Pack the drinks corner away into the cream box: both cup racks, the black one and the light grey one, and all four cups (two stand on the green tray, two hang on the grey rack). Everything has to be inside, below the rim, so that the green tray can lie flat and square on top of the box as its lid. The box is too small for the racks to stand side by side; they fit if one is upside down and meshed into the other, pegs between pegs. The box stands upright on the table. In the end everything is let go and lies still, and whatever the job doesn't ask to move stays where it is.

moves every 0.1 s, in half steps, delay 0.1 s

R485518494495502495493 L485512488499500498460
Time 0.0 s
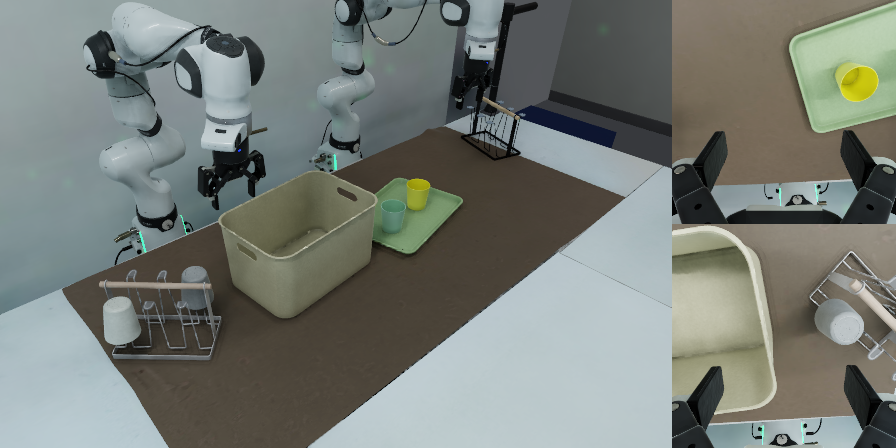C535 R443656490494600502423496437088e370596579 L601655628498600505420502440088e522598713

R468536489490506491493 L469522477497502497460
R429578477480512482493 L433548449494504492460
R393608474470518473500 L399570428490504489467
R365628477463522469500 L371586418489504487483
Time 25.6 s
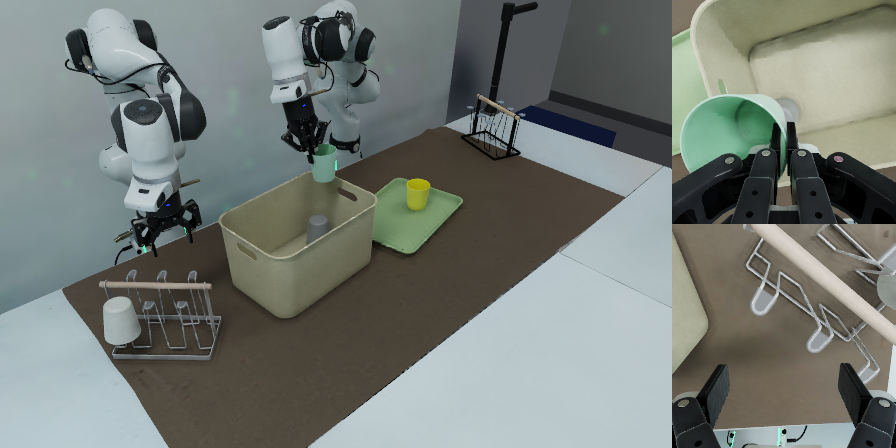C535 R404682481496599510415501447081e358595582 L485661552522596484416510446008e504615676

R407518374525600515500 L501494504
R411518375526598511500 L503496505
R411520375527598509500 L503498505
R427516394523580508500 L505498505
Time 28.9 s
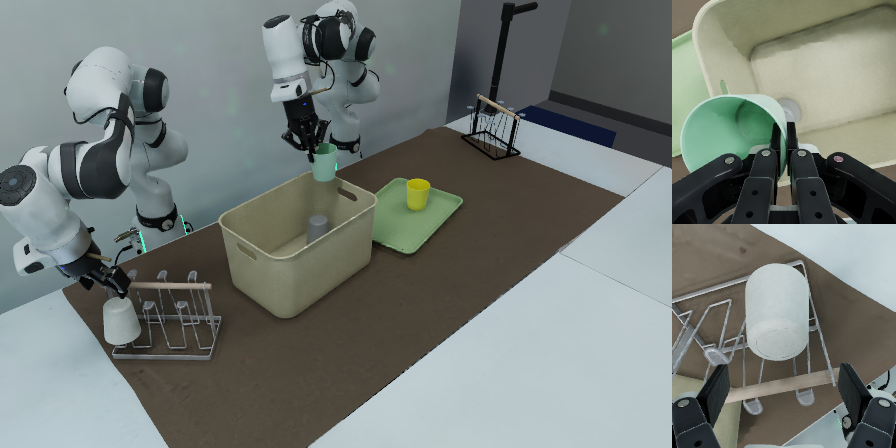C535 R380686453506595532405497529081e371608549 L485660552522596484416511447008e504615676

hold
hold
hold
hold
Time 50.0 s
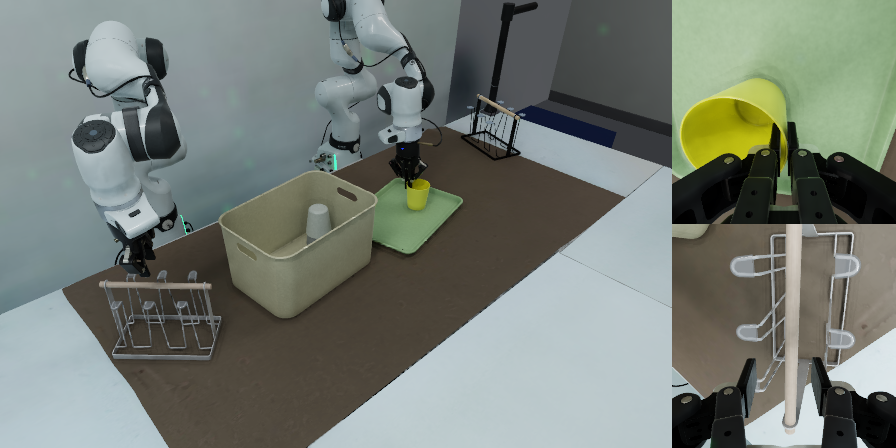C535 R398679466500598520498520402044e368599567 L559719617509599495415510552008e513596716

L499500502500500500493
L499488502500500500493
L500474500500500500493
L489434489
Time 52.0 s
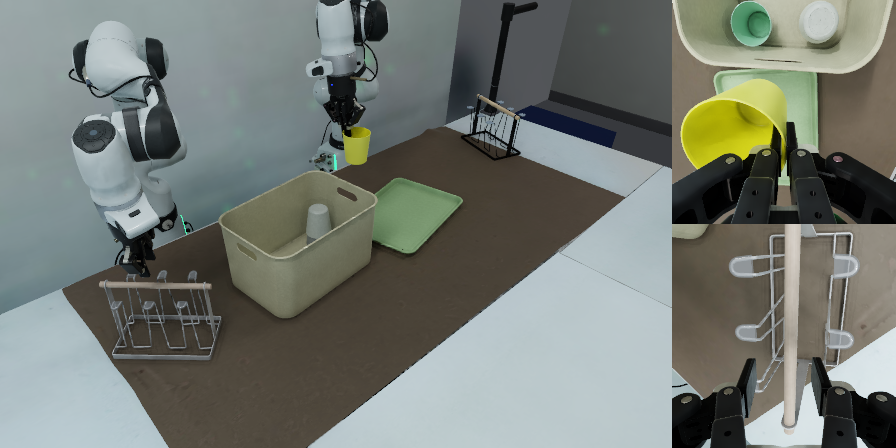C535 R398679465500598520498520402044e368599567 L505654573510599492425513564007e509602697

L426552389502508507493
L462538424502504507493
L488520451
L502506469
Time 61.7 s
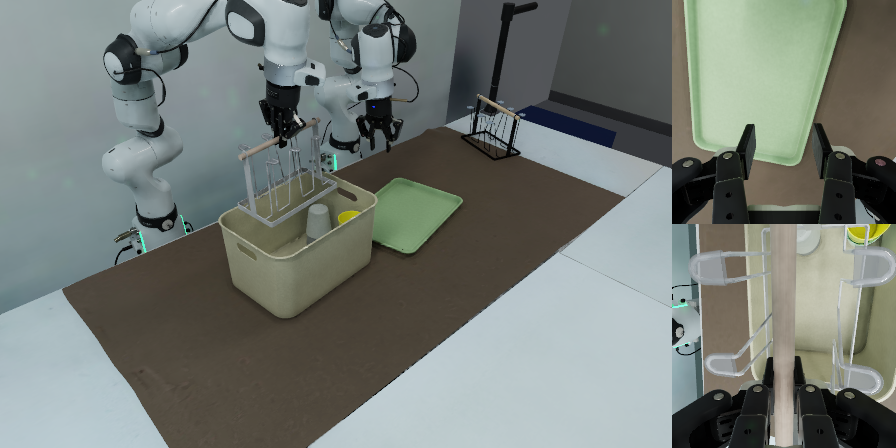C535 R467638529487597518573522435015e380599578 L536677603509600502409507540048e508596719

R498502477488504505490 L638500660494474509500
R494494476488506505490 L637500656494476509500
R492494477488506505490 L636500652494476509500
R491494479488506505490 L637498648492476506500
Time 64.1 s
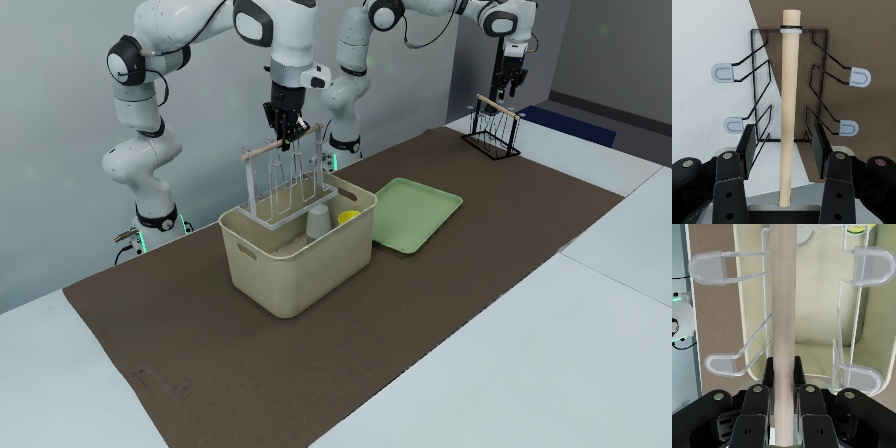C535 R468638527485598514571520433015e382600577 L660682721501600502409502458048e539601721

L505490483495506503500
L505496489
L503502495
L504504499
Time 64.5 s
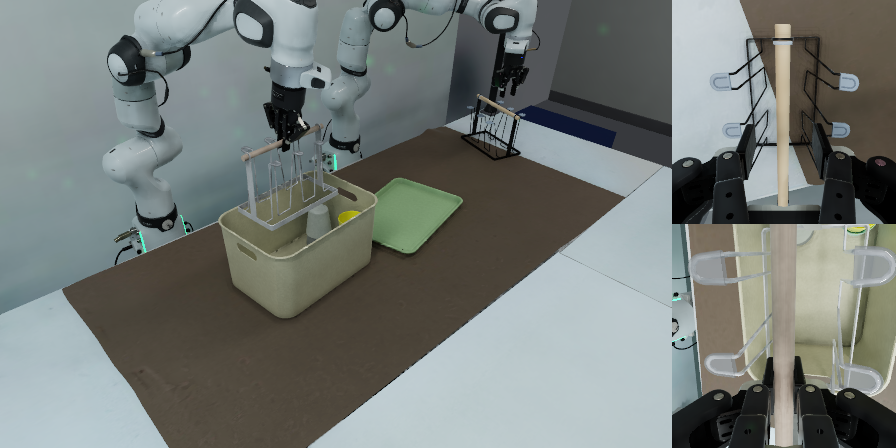C535 R468639527484598514571521433015e382600577 L660679719500600500408500461048e540602721

L502504501
hold
hold
hold
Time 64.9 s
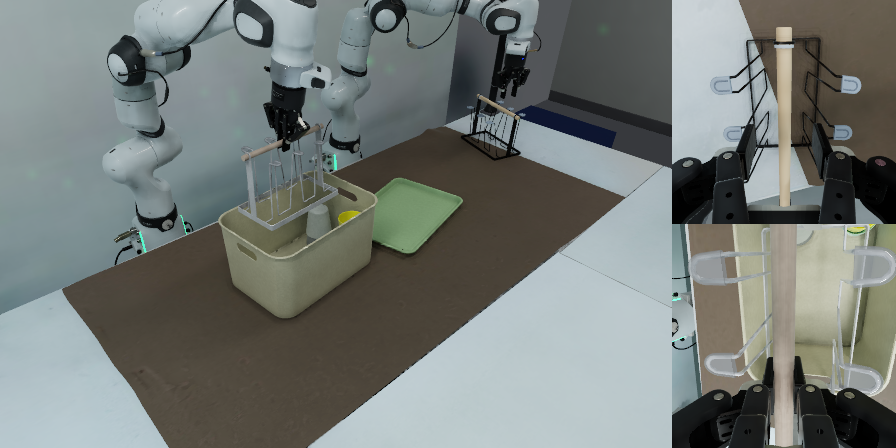C535 R468638527485598514571521433015e382600577 L660680718499600500408499461048e541602721

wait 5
R499522498 L498512499
R495544497502500501490 L496526501
R489584493504498501490 L496556501
R486618490 L495584503
R482614489 L499594502
R477596494 L499592502
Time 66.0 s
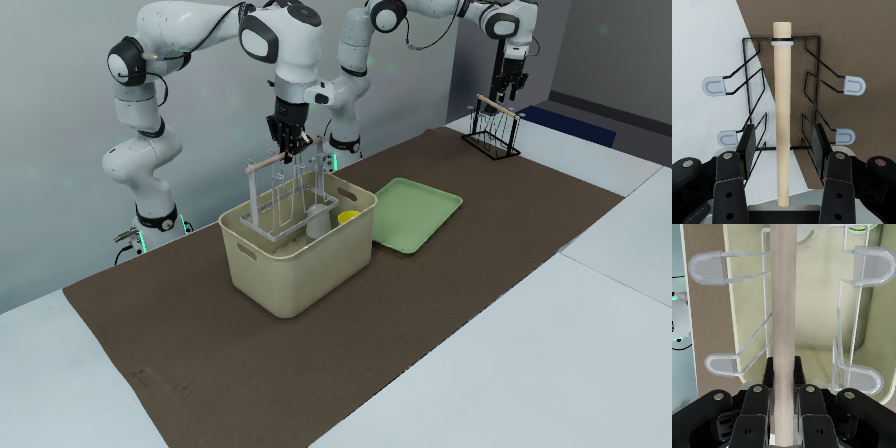C535 R469649526483597515572523434015e382600577 L660686719498600500408498461048e541602720

R471582499 L500568500
R472576503 L501548498
R472598505 L501526498
R470622504 L501516496
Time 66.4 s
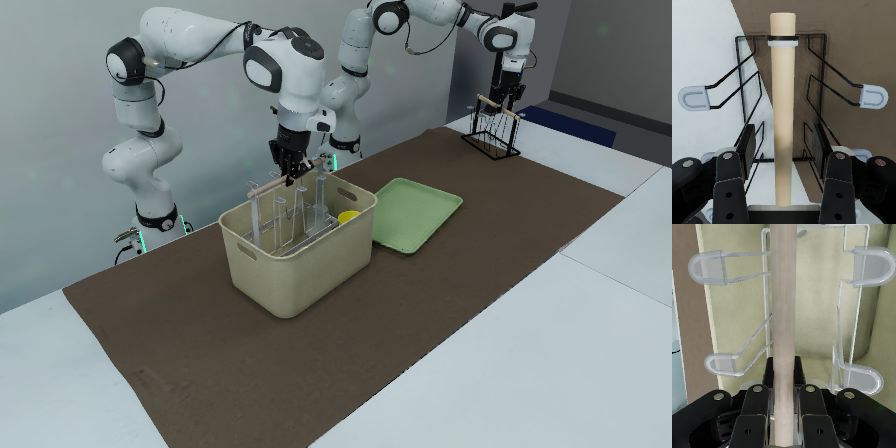C535 R469662524482597516572524434015e382600577 L659696719498600500408498461048e543603719

R470644504 L501510496
R468652504 L501510496
R467628506 L501510496
R470600504 L501510496
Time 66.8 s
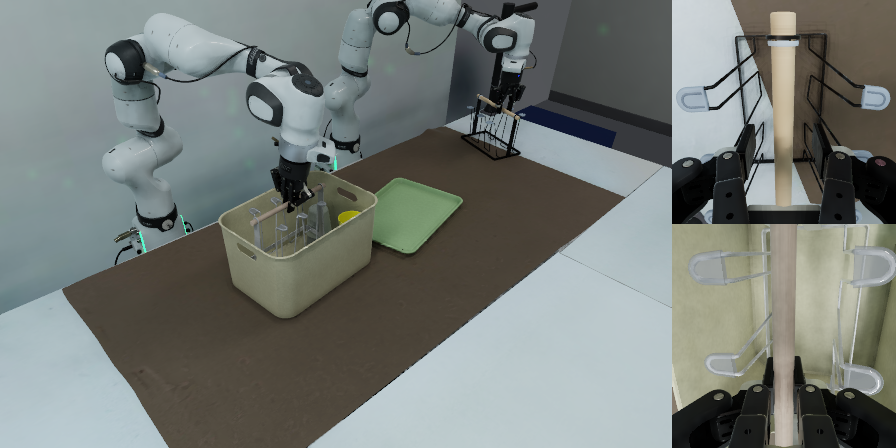C535 R469682524482597515572524435015e381599578 L659696719498600500408498461048e543603719

R474558504 L499510496
R479528501 L499506498
R482510499
R484504500
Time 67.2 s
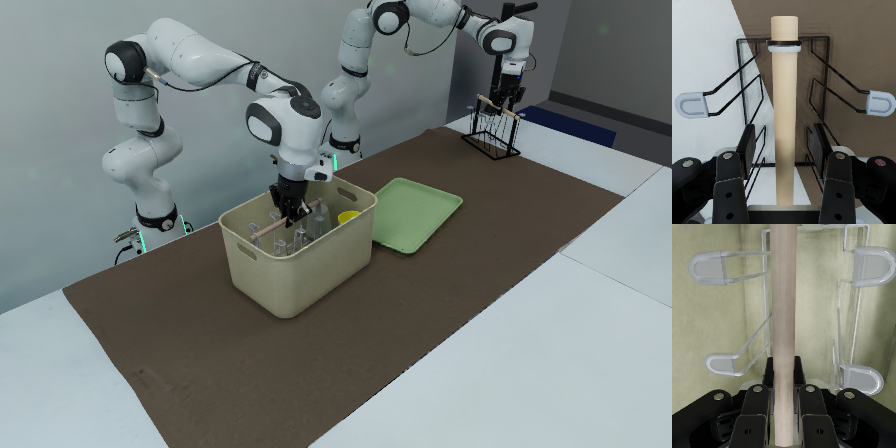C535 R467692525482597516572524435015e381599578 L660698719499600500408499461048e543603719

R484504500 L498496499
R483504502 L498496499
R484502506 L496496499
R488498507 L496496499
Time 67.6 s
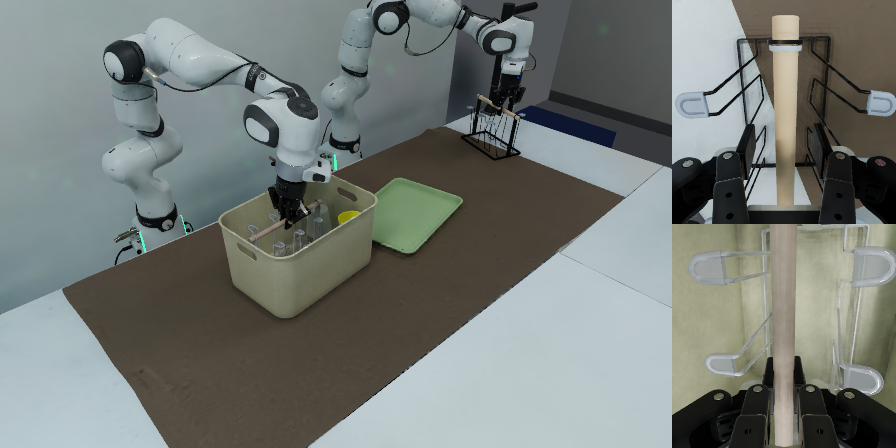C535 R466692524483597515572523434015e380599578 L660698719499600500408499461048e543603719

R494498507
R499498504
hold
R506502500
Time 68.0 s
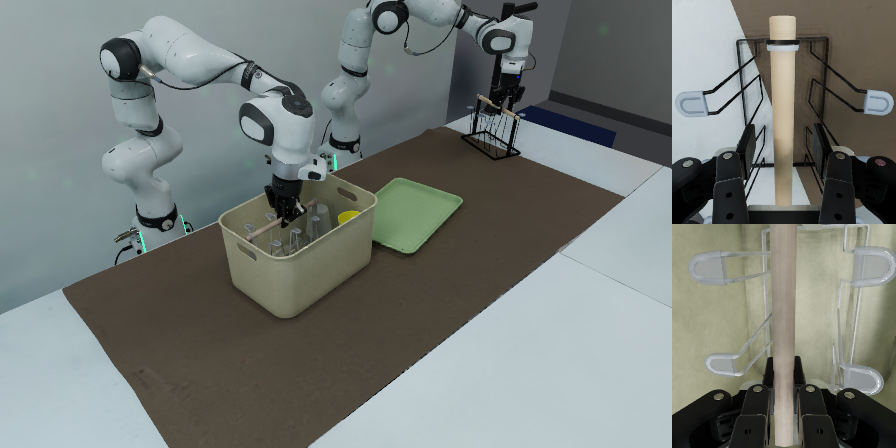C535 R464692525484598515572522434015e378598579 L660697719500600500408499461048e542603720

R506502500
R506502500
R506508500 L502500501502500501460
R508512500 L502498501502500501460
R508522500501500502490 L502498501502500501460
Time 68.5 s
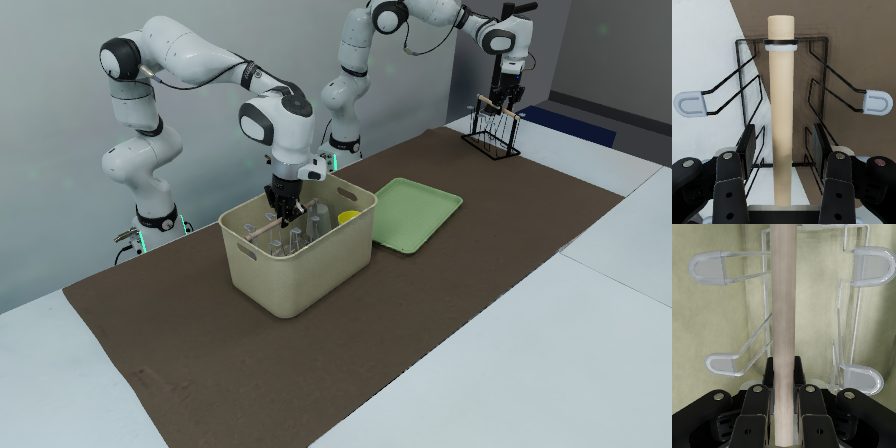C535 R464692525484598515572522434015e378598579 L659697719499600500408499461040e542603720

R508532500 L501498502502500501467
R508534500 L501498502502500501483
R508532500 L501498502502500501484
R508522500 L501482502502500501484
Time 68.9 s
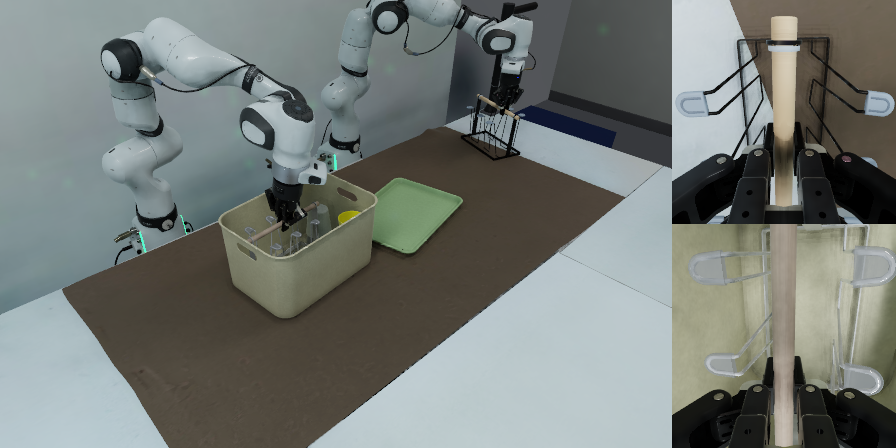C535 R464695525484598515572522434015e378598579 L659697719500600500408499461016e542603720

R508512500 L499464502502500501484
R508506500502500501522 L481426487498502499490
R508504500502500501522 L464388472496504499490
R508504500502500501522 L429374446490508497490
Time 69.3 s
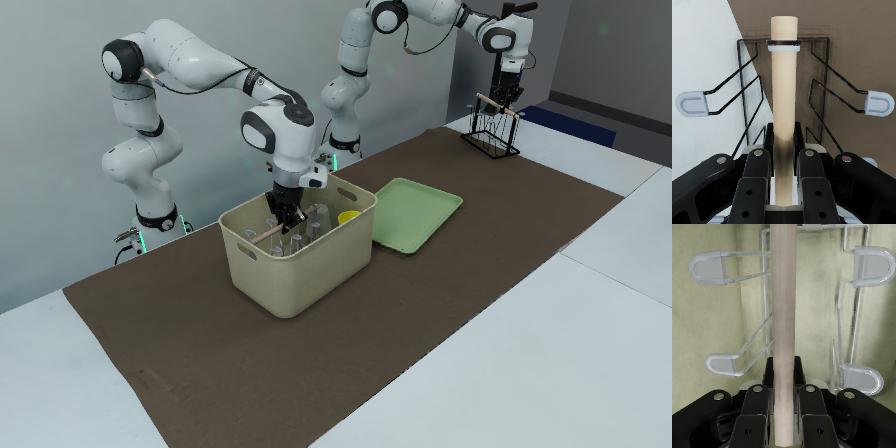C535 R465697524483597515572522434024e379599578 L658693717499600498407498462016e539602721

R506504502502500501512 L400374426486510496490
R506486500 L378386414484510498490
R508468500 L363402408482508497490
R511422497 L359412409482508499490
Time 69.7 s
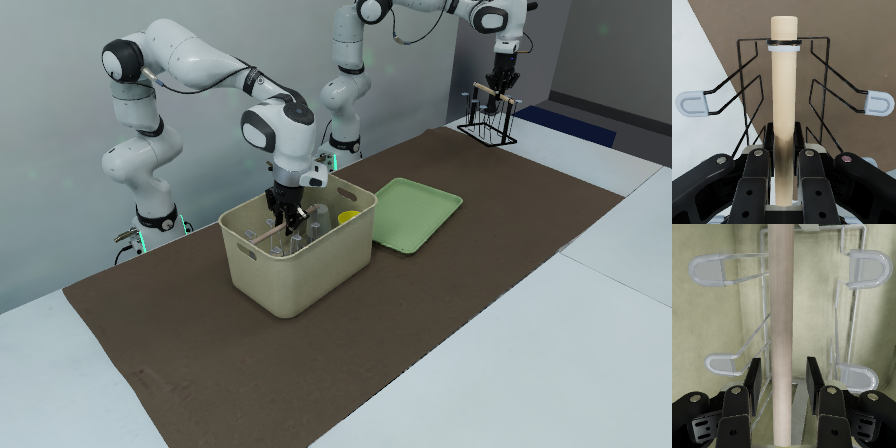C535 R465695524484598515572522434037e379599578 L647677706499600491405496469016e528598726

R511382497 L358416411482508497490
R514370510519508507500 L359416413482508497490
R514374524534514511500 L362414412482508497490
R522402543559524518500 L362414410480508499490
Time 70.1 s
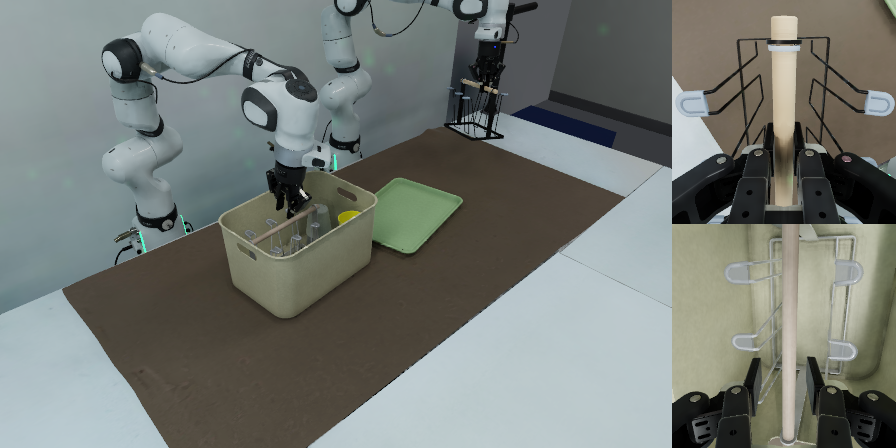C535 R466679525483597518571525434037e380599577 L627664691499598481403494476016e512595736

R530432549577530522500 L363414408480508499490
R541454550588534527500 L364412404477508500490
R545464547591536530500 L364412402475508500490
R547462548593534531500 L366412403475508502490
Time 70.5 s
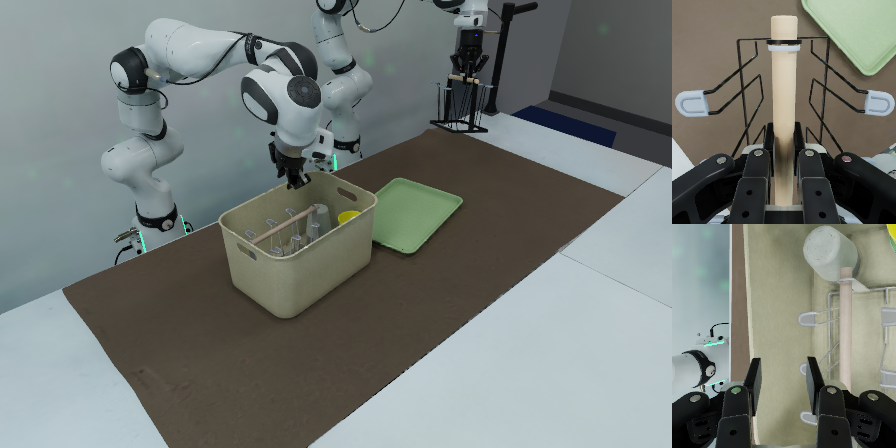C535 R468665536481581555560554441037e388605569 L608652677498596473401494484016e500597744

R543454551591534532500 L366412403475508502490
R538446553591532532500 L366412405475508502490
R533440556589530530500 L368410405475508502490
R528436559589530530500 L368410405475508502490
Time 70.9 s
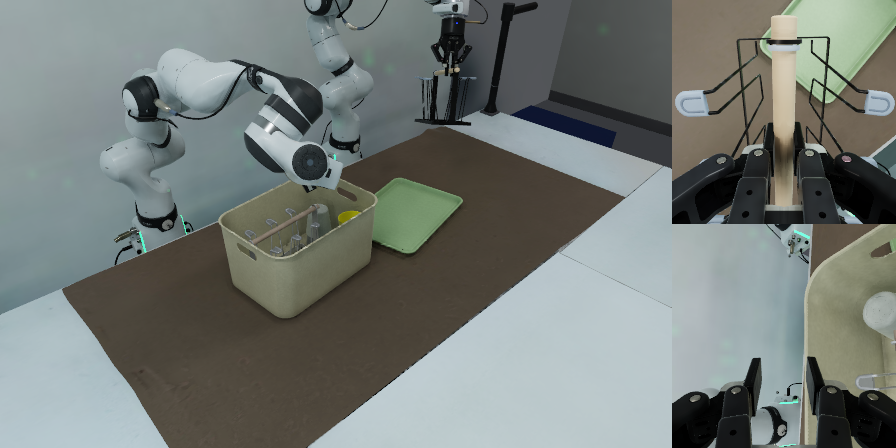C535 R475658545486543589542584466037e397615555 L589640662496593463401493492016e491600750

R524436564591530530500 L368410405476508504490
R518436571595530531500 L368410405476508504490
R516436574597532532500 L370408404476508504490
R513436578597532534500 L375404403474508504490
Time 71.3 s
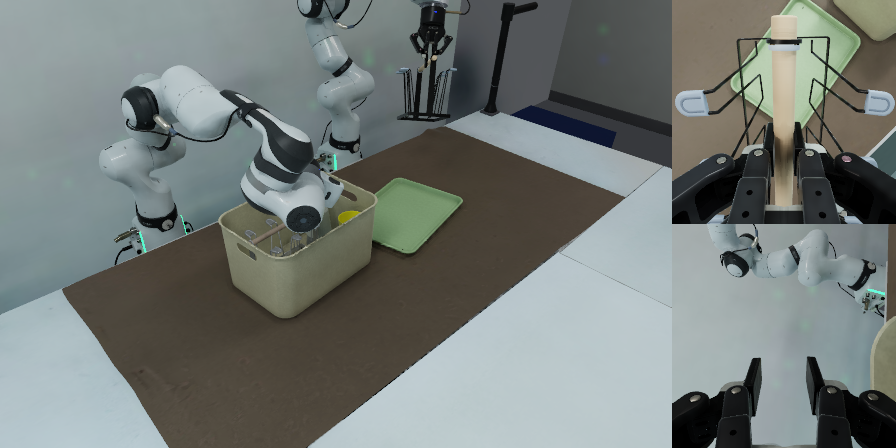C535 R481648553499497600529596503036e397618551 L569628648494589454400493501016e487602755

R510432581597532534500 L378398399472508503490
R508430587584530533500 L380394400472508503490
R511432590571526529500 L378392397474508504490
R500500500500500500500 L500500500500500500490
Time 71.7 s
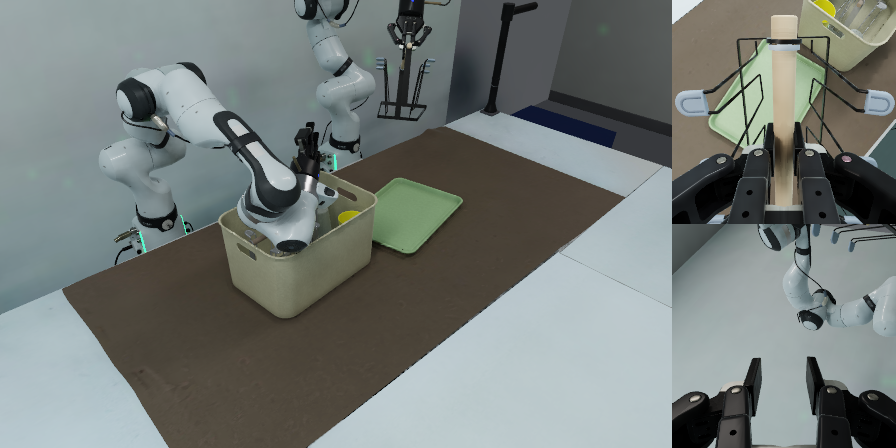C535 R484639561511460591524590537036e394614555 L549617633490583446401494509016e485604758

R500500500500500500500 L500500500500500500490
R500504494 L520508511
R499504496 L506492502
R499506498 L501486498
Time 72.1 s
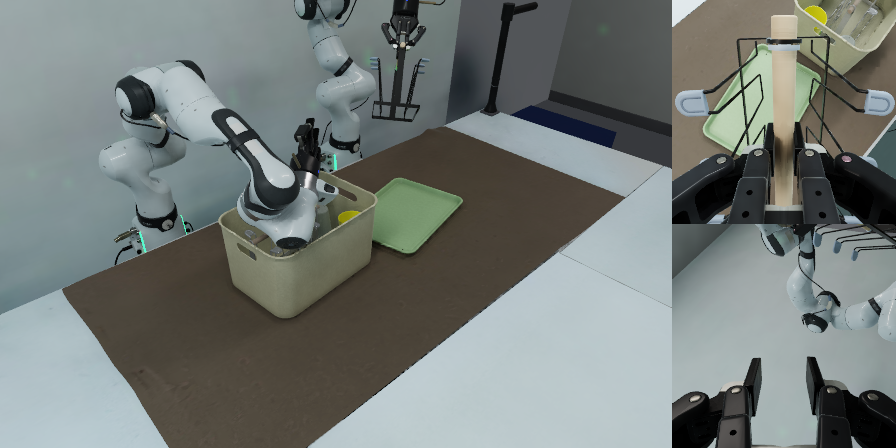C535 R484637561512458590525589538036e393613555 L547617632490583446401494509016e486604758

R499508498 L501484498
R499510498 L501484498
R499510498 L501484498
R499498498 L489470489494502498490
R498484499 L477458477492502500490
R498456499 L452430456487506501490
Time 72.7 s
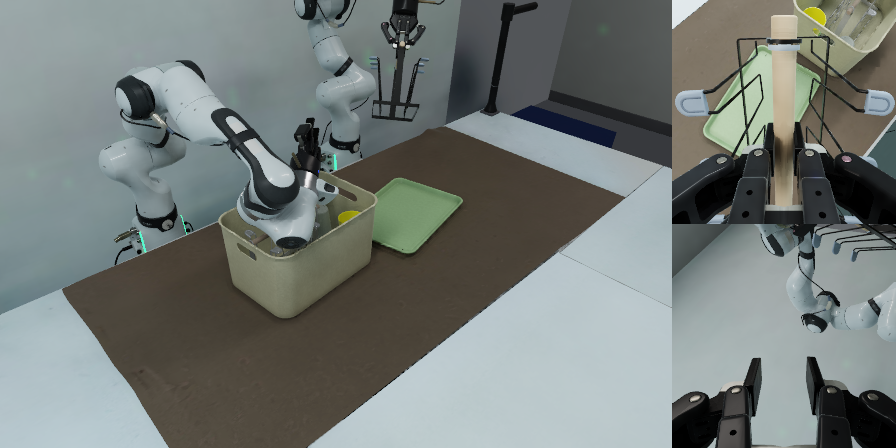C535 R484637561512459590526589538036e393613556 L546616631490583445401495510016e486604759

R498430501 L430408436485508502490
R499408512504500507500 L412390419482508506490
R501392521514504510500 L406382409481508508490
R505392543528512518500 L410382402483508508490
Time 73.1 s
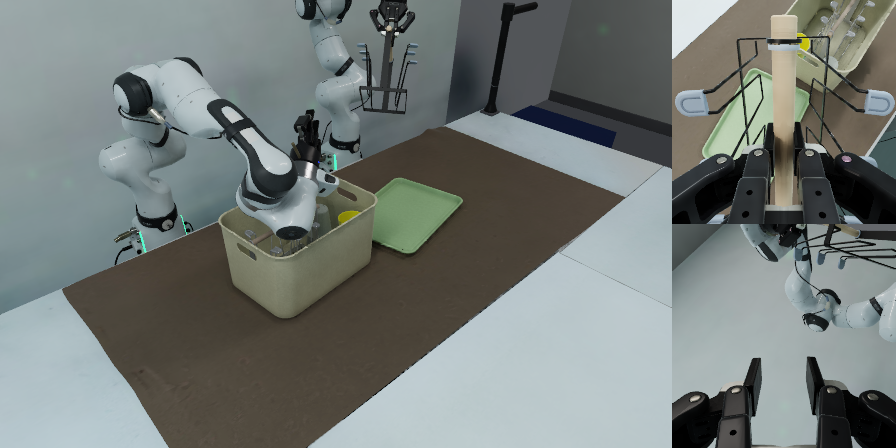C535 R484630561511460591526590536036e391610558 L535604625489579440401498516016e487603758

R509400560541518523500 L414384396483508508490
R506424564543520526500 L415382393483508510490
R501444560538518527500 L415382393483508510490
R496468540527514522500 L413380392483510510490
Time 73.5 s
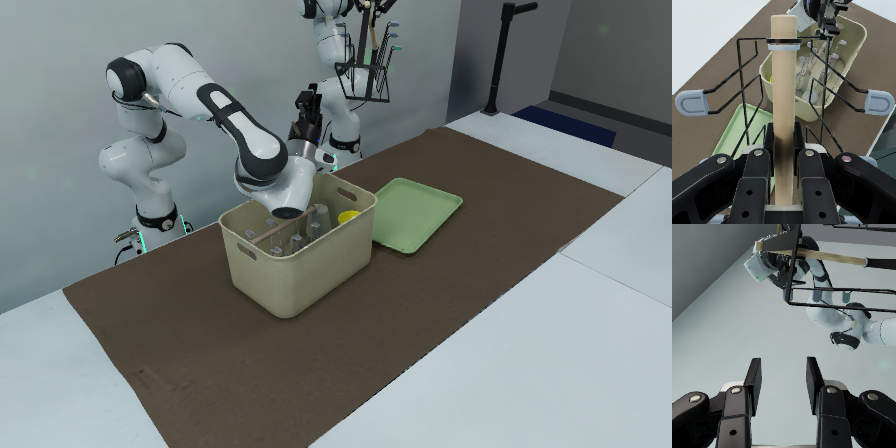C535 R487615567518449584523585547036e385604565 L521588614485573433402500522016e490601754

R496482522519510515500 L412380394483510510490
R498488508511508511500 L412378394482510512490
R502490501510504509500 L413378392482510512490
R503490497511504507500 L413378392484510512490
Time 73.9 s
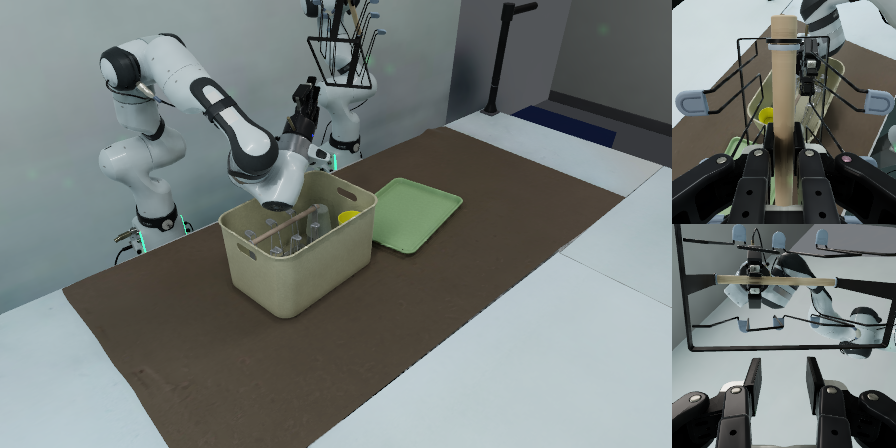C535 R486613572524445580520583551036e381601571 L506571602481566428404502527016e494598744

R503490497509504506500 L415380393485510510490
R502492501507502506500 L436400406487508509490
R499494504 L457418418489506510490
R498494506 L485448440494502509490
